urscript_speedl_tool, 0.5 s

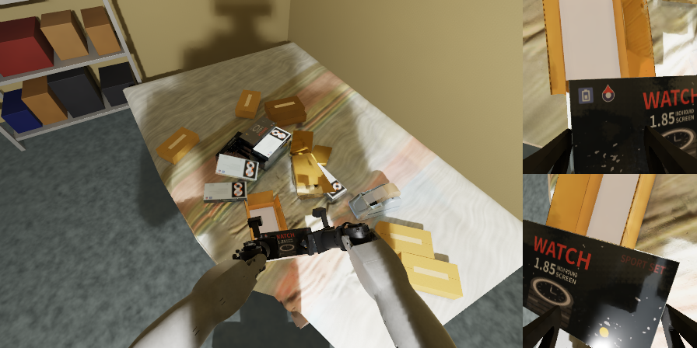R 161 859 358, -56 78 27, 79 42 44, 79. L 17 854 340, 20 83 52, 96 -28 8, 57. Base. Camera 1045, 0 80 60, 100 0 0

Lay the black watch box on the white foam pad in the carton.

speedl(in_tool([-0.003, 0.003, 0.000, 0.00, -0.01, 0.00]), a=5) # right
rq_move(34) # right
speedl(in_tool([-0.001, 0.000, 0.000, -0.01, -0.01, 0.00]), a=5) # left
rq_move(95) # left
set_base([0.000, 0.000, 0.000])
